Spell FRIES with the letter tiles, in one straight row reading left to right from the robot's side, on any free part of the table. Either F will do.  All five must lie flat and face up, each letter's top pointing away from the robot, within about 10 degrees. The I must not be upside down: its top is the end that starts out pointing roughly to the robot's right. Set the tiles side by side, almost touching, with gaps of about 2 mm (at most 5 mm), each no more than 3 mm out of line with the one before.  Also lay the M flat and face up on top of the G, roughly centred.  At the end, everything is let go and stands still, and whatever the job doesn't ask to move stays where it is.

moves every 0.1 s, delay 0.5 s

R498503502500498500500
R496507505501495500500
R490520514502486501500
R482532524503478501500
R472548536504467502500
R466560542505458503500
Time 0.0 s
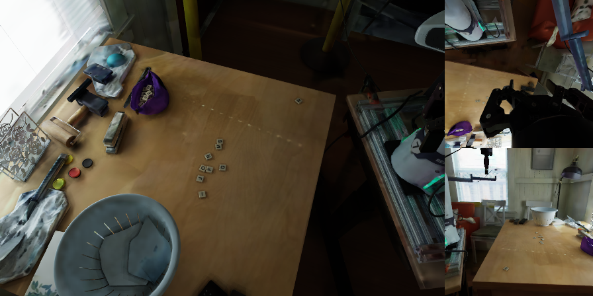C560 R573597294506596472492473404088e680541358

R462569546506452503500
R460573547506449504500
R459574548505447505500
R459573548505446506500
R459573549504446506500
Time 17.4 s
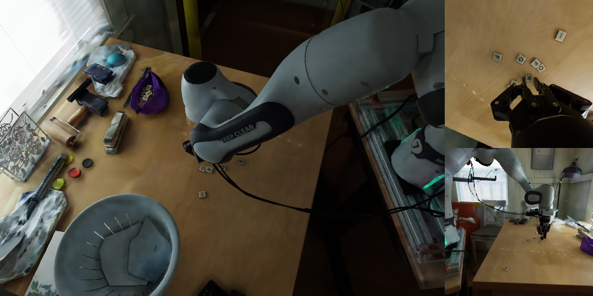C560 R488703364501600500409501458029e573565326

R502498499
R502498499
R502498499
R502499499
R502500499
R502502499
R502504499
R502505499
R502505499
R501505500
R501504500
R500504501
R500504501
R500504501
R499503501
R499503501
R498502501
R498502501
R497502501
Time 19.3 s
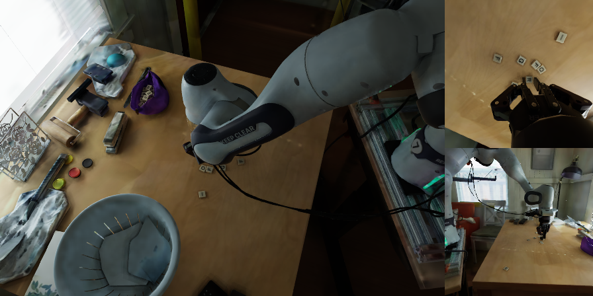C560 R489704363501600500410501457029e573565326

R497501501
R498501501
hold
hold
hold
hold
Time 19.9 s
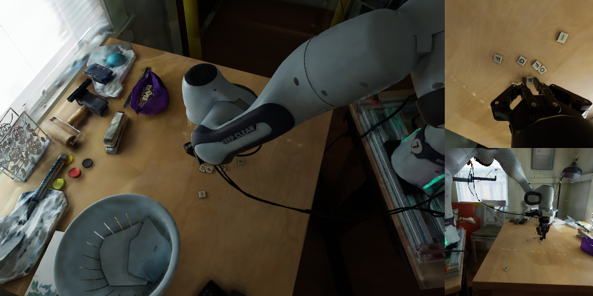C560 R489705364501600500409501458029e573566326

hold
hold
R499500499500499500493
R499500499500499500493
R499500500500499500474
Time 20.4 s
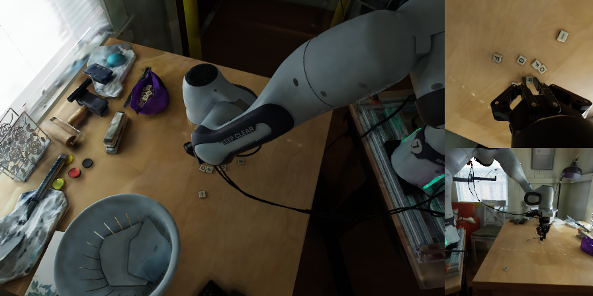C560 R489705364501600500409501458029e573566326

R499500500500499500479
R499500500500499500482
R499500500500500500483
R499500500500500500483
R499500500500500500483
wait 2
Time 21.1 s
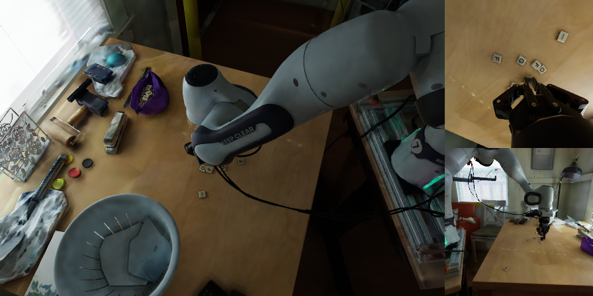C560 R489705364501600500409501458017e573566326

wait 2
R501497500
R501495500
R503488501500501500490
R506481501500502500490
R521480503500508500490
R537480502499514500490
R557487502499520499490
R570493501499525500490
R568498500499524500490
R563500498499522500490
R545500493499515500490
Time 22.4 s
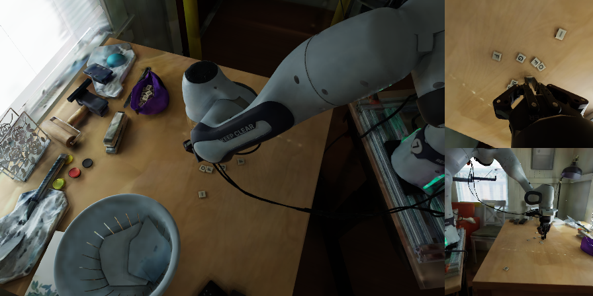C560 R490703365500600501408500461017e575564326

R530499490499510500490
R518497488499506500490
R512497488499505500490
R511497489499504500490
R510497490499503500490
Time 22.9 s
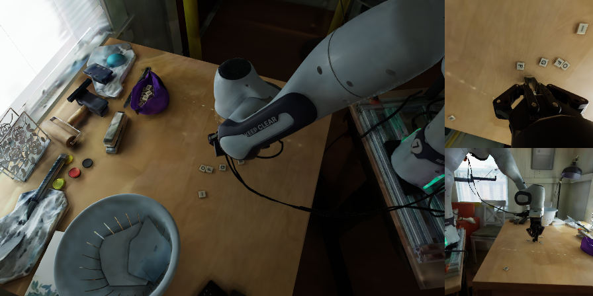C560 R509705368501600501401501485017e580558326

R510497491499503500490
R510497491499503500490
R510497491499503500490
R510497491
R509497492
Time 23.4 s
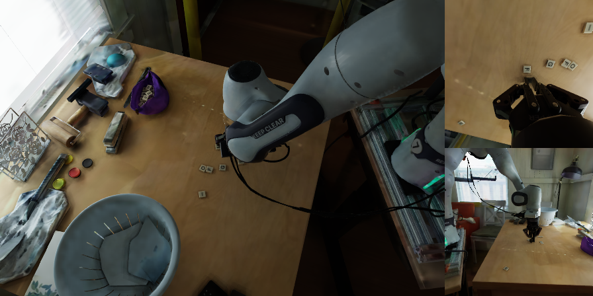C560 R511705367500600501401500488017e581556325

R506497495
R503497498
R500497501
R498498502
R497499503
R498500503
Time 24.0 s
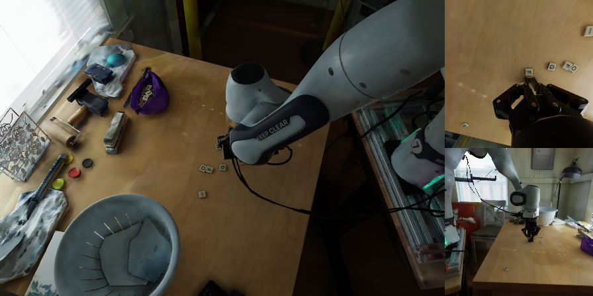C560 R514705364501600500400501490017e582555325

R498500503
R498500503
R498500503
R499500502
R499501502
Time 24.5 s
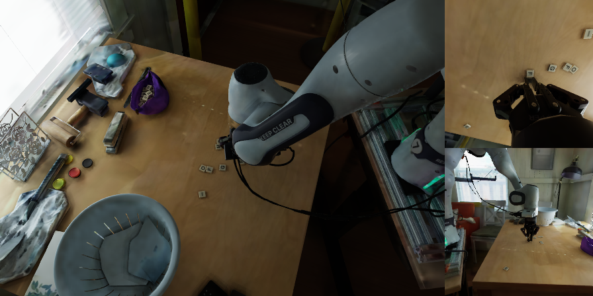C560 R514704364500600500400500491017e583554325

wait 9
R500502499
R500502499
hold
hold
hold
hold
hold
hold
R500499500500500500514
R500499500500500500511
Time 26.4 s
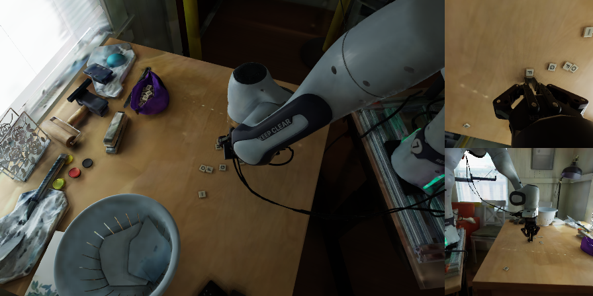C560 R513704364500600500400500491017e583555325

R500499500500500500511
hold
hold
hold
R501497500
R501494500
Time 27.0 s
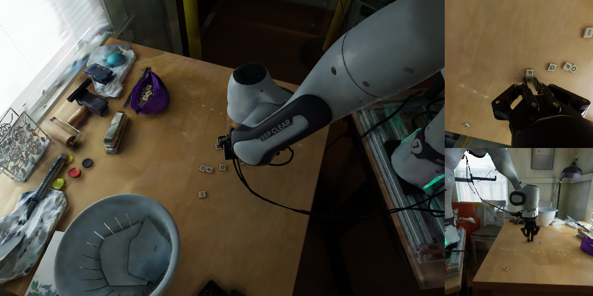C560 R513704364500600500400500490026e583555325

R500487499500499500500
R499480497499498500500
R494476489499489500517
R489475481499480500517
R481480469499465500515
R475486462498453500506
R469493455498444500500
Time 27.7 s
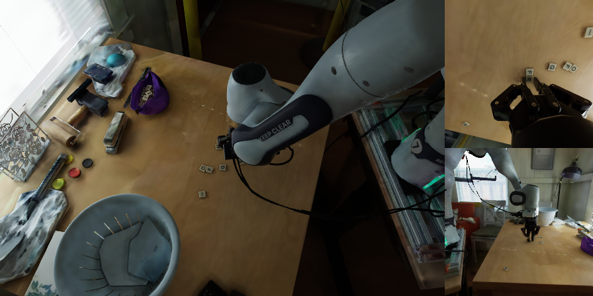C560 R513703365500600501401501488029e583554325

R465498453498438500500
R463503454499435500500
R461507456499434500500
R462513460500437499500
R464517463500441499500
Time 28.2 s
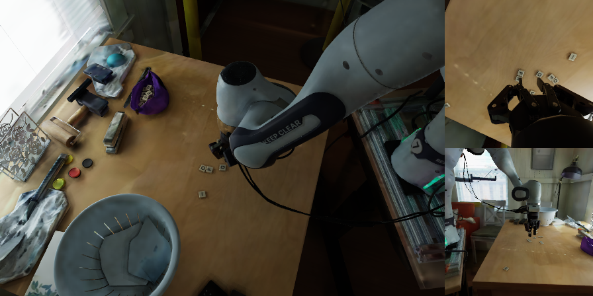C560 R505697355500600501415501447046e585552326

R470520471501453499500
R476521477500463499500
R484519486500477499500
R490517491500486499500
R495513495500493499500
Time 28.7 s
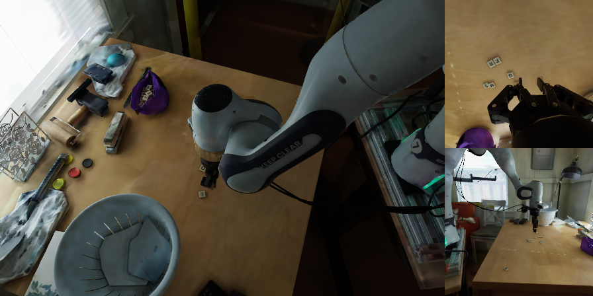C560 R492698338500600500482500402046e581556327

R497510496500496500500
R498507496
R499505496
R499504496
R498503496
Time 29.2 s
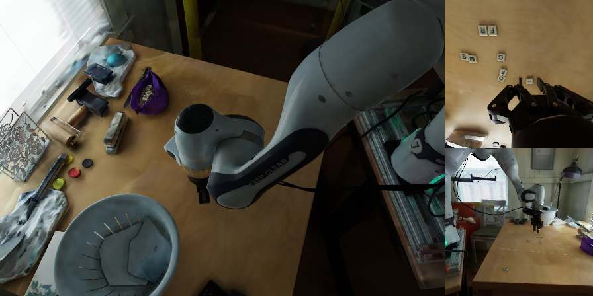C560 R486703333500600500511500401046e576561328

R498503497
R498503498
R499502499
hold
hold
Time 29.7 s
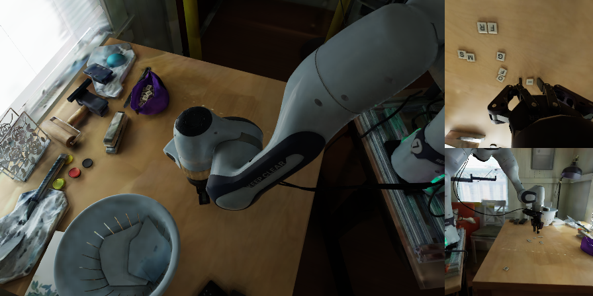C560 R486704333501600500514500401046e575562327

hold
hold
hold
hold
hold
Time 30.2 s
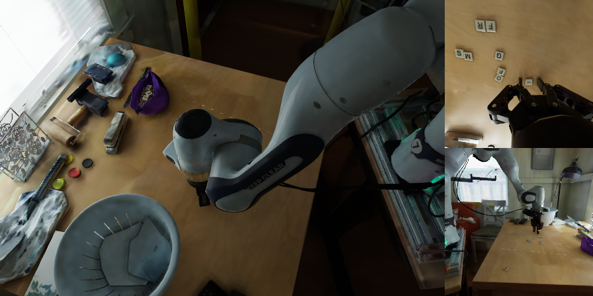C560 R486705332501600500515500401046e575563327

hold
R501500500500500500475
R501500500500500500475
R501500500500500500460
R501500500500500500466
R501500500500500500476
R501500500500500500483
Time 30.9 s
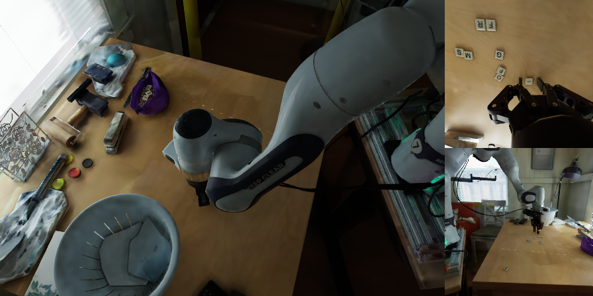C560 R485705332500600500515500401043e575563327

R501500500500500500483
R501500500500500500483
R501498500
R501495500
R502488501500499500490
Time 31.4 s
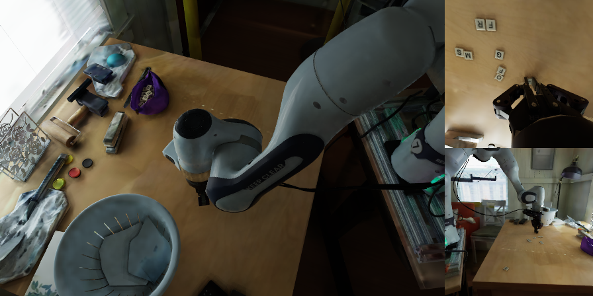C560 R485705332500600500515500401017e575562328

R503480502500497500490
R509475511500488500490
R515472520500480499490
R527477535501466499490
R535482545501456498490
R542487551500447499490
R545490554500442499490
R546493554500438500490
R547495554500437500490
R544498549500440500490
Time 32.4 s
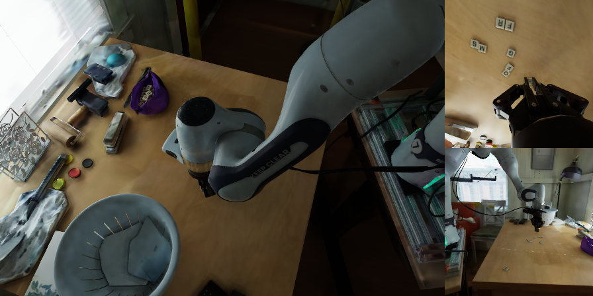C560 R489700340500600501543501410017e578558333

R541500545500444500490
R532501533500455500490
R525502524500465500490
R516502509500477500490
R510502499500486500490
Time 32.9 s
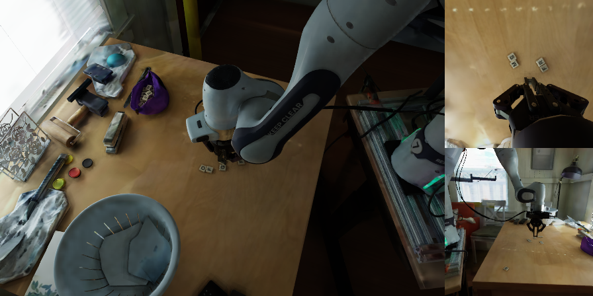C560 R502701359500600501590500457017e581552346

R505501494500493500490
R503500493501496500490
R502499497
R502498500
R502498502
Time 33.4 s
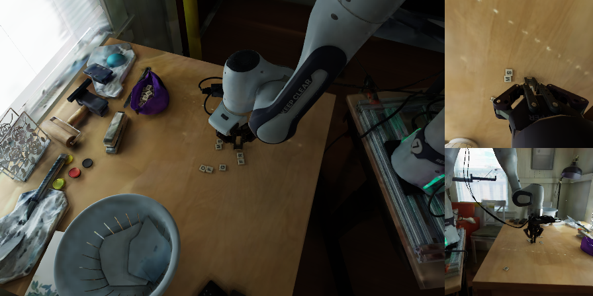C560 R512704371500600500600500506017e583550356

R502498502
R502498502
R502498502
R501498502
R501498501
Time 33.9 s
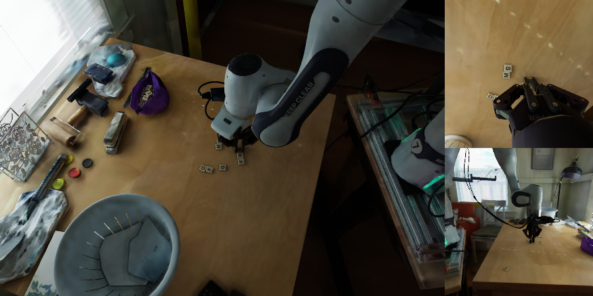C560 R513705369500600499600500509017e583550356

R501498501
R501498501
R501498501
R501498501
R501498500
hold
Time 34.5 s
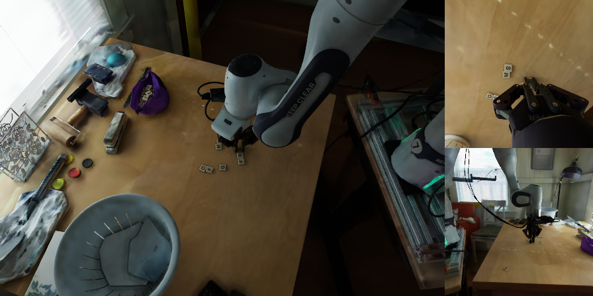C560 R513705369500600500599500511017e583550356

hold
hold
hold
hold
hold
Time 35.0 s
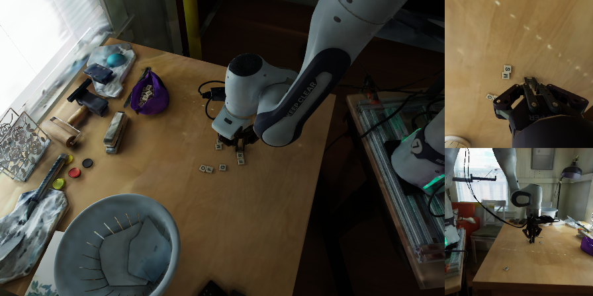C560 R513704369500600500600500510017e583550356

hold
hold
R500500500500500500514
R500500500500500500511
R500500500500500500511
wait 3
R500498500
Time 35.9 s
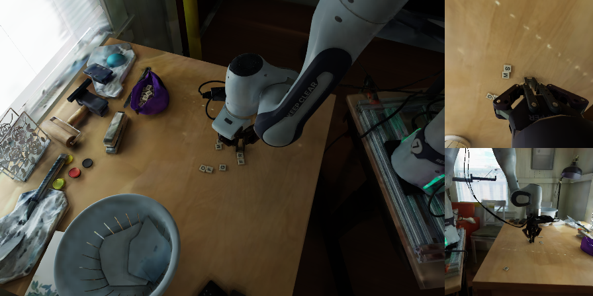C560 R513704369500600501600500510024e584549356

R500495500
R501487501500502500500
R502480502500503500500
R510475507499512500517
R518472512499520499517
R530477521499534499514
R538483527498545499505
R545490531498554499500
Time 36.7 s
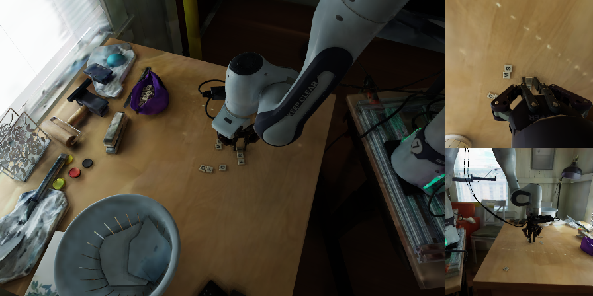C560 R512702370499600501600501508029e585548356

R547494533498559499500
R547496535498562500500
R545497535498564501500
R544498535499564502500
R543498536500564502500
